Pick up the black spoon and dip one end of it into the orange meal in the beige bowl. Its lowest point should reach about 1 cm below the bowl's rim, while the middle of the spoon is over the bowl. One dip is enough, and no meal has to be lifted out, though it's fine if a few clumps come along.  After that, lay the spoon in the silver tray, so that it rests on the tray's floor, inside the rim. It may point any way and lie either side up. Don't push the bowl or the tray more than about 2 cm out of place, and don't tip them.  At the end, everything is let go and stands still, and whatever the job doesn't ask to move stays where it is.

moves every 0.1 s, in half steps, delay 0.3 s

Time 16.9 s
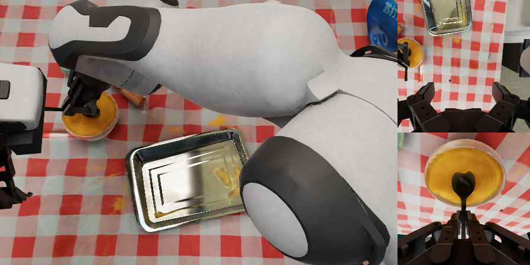C565 R431694349439576480531501405008e532586279 L437643297503600498508498400085e446558180

R603464437504500470491
R617482434504500468491
R623496432506502466491
R604500445506502472491
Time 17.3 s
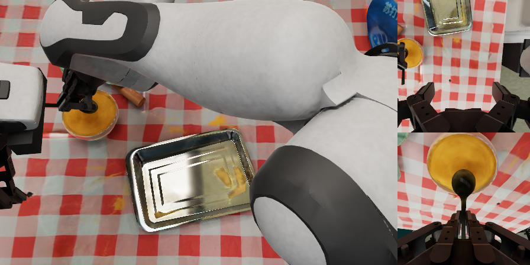C565 R435686345442580482532502405008e534580275 L437643297503600498508498400085e446558180

R602502445506504472491
R604500443506504472491
R612502442506504470491
R594498448506504476491
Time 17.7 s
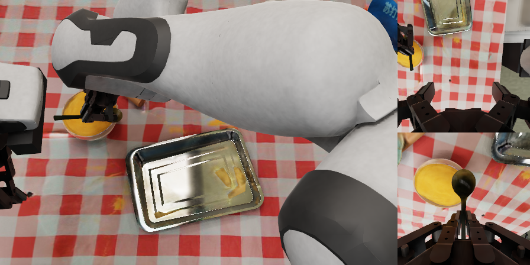C565 R447687339451586484533501405008e537572268 L437643297503600498508498400085e446558180

R598496449506504476491
R602498447508502474491
R610500441508502470491
R594498448506504476491
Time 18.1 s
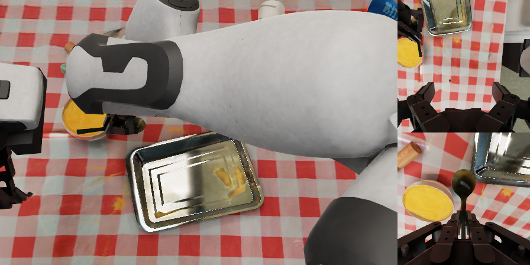C565 R458689334460591487532500405008e540567262 L437643297503600498508498400085e446558180

R594498446506504476491
R598500447508504474491
R608504443508504472491
R590500450507504478491
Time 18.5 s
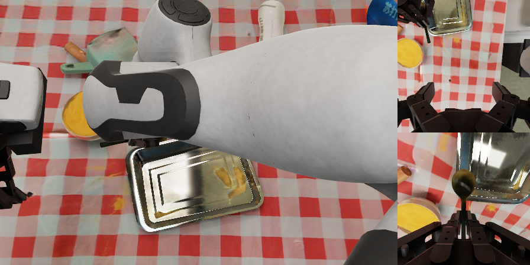C565 R469690328469595489533500406008e543563257 L437643297503600498508498400085e446558180

R588514450507504478491
R587526452508504476491
R594540450508504472491
R575532459507504478491
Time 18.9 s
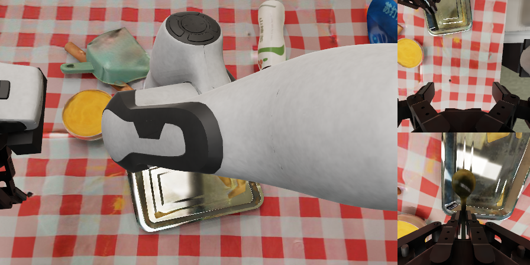C565 R480692323479597492533500406008e545560252 L437643297503600498508498400085e446558180

R556544468507504480491
R540548477507504480491
R533554482507504480491
R527558486505504482491
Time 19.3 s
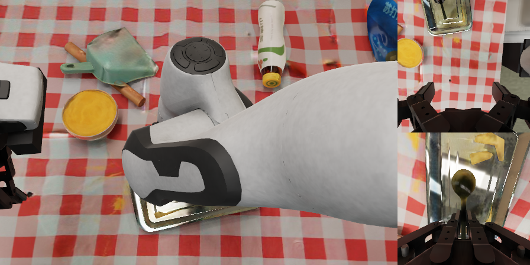C565 R489698318489599496533500406008e546559251 L437643297503600498508498400085e446558180

R523556490505504484491
R520544493503504488491
R518536497503504490491
R516528499503504492491
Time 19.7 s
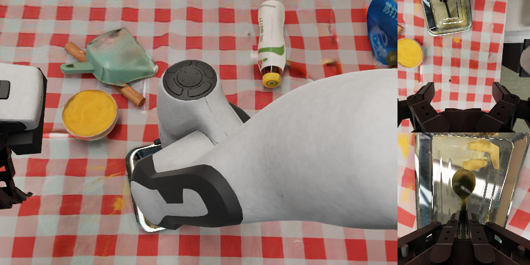C565 R491705316496600498533500406008e543560252 L437643297503600498508498400085e446558180

R514524501502504494491
R512524501502504496491
R512526501
R512526501
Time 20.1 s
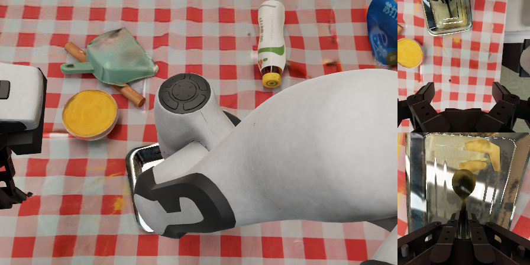C565 R492710316498600499533500405008e541562255 L437643297503600498508498400085e446558180

R512522501
R512516501
R510510501
R510506501
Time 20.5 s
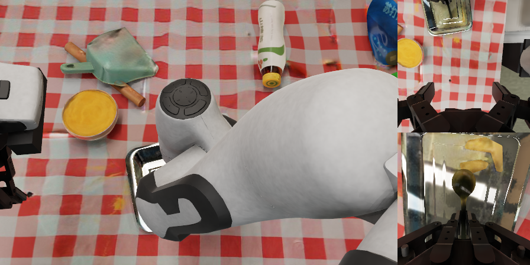C565 R492713316498600500533500405008e539564256 L437643297503600498508498400085e446558180

R510504501
R510504501
R510504501
R510504501
R510504501
R508504501
R504502498
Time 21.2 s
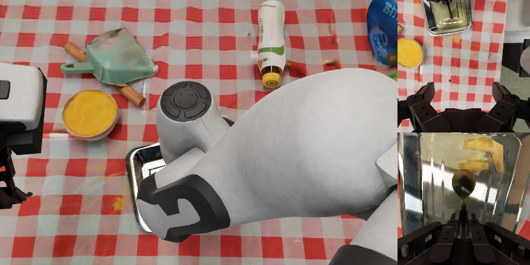C565 R493713316498600500532500405008e539564257 L437643297503600498508498400085e446558180

hold
hold
hold
R500498498500500498521
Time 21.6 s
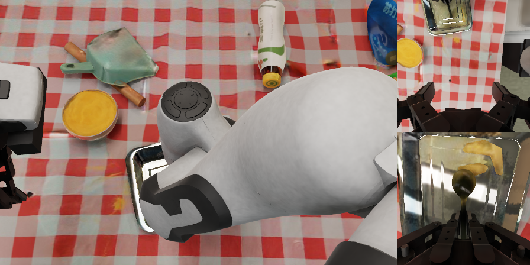C565 R494714316499600500531500405008e539564257 L437643297503600498508498400085e446558180

R500498498500500498521
R500498498498500498521
R500498498498500500512
hold
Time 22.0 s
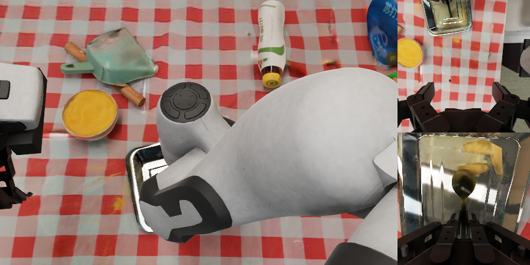C565 R493714316500600500531500405017e539564257 L437643297503600498508498400085e446558180

hold
hold
hold
hold
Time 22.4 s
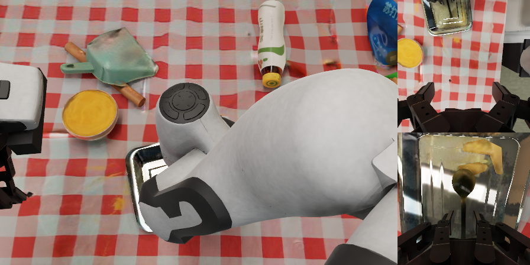C565 R493714316500600500531500405030e539564257 L437643297503600498508498400085e446558180

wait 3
R502478500498500500520
R502456500500500500520
R502420500500500500540
R502390498500500500540
R504376498502498500536
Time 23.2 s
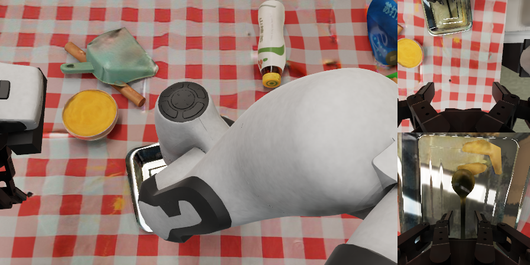C565 R493713316500600499531499405041e540563255 L437643297503600498508498400085e446558180

R506376496502498500528
R509398493504498500519
R511422493502500500511
R513454491
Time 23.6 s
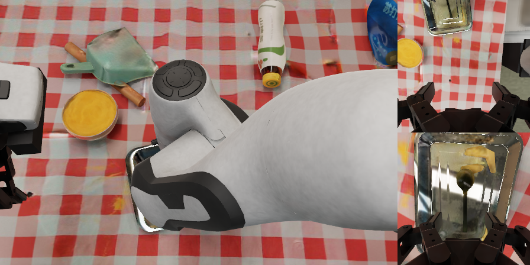C565 R492699317500600498531499405074e545559250 L437643297503600498508498400085e446558180

R513478491
R513492493
R513498493
R513500493
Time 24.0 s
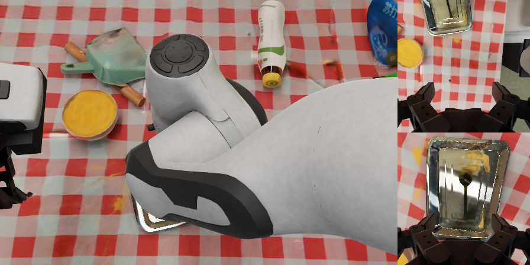C565 R492689317499600499531499405085e550555244 L437643297503600498508498400085e446558180

R511500493
R511500493
R511498493
R511498493
R511498493
R511498493
R511498493
R510498495
R508496497
R504496498
R502496498
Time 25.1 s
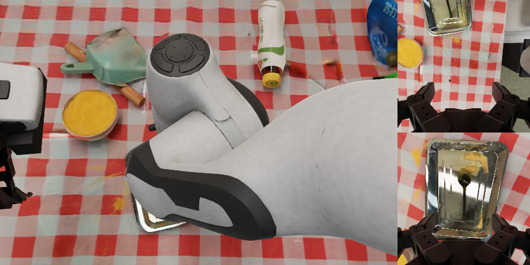C565 R493689316500600498531499405085e551555243 L437643297503600498508498400085e446558180

hold
hold
hold
hold
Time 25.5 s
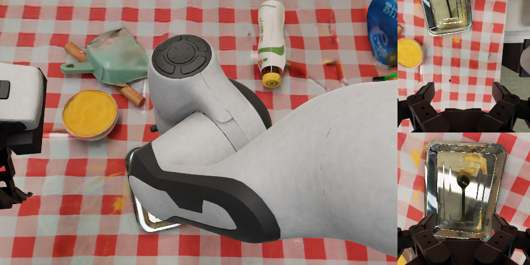C565 R494689316500600499531499405085e551555243 L437643297503600498508498400085e446558180

hold
hold
hold
hold
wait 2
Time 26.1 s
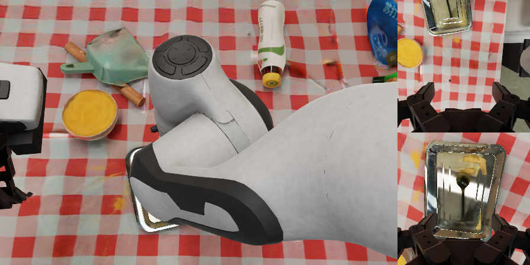C565 R494689316500600499531499405085e552555243 L437643297503600498508498400085e446558180

hold
hold
hold
hold
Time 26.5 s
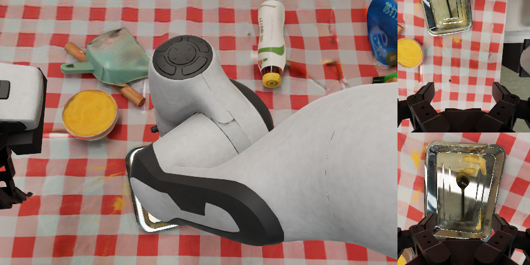C565 R494689316500600499531499405085e552555242 L437643297503600498508498400085e446558180

done
